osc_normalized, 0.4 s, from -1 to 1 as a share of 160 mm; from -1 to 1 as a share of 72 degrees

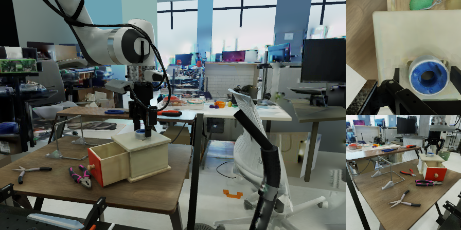R 621 -112 127, -3 1 -100, 64 77 -2, 72. Camera -56 -398 373, 94 25 -25, 26 -97 0

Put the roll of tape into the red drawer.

[0.001, -0.002, 0.004, -0.004, 0.001, -0.001, 0.37]
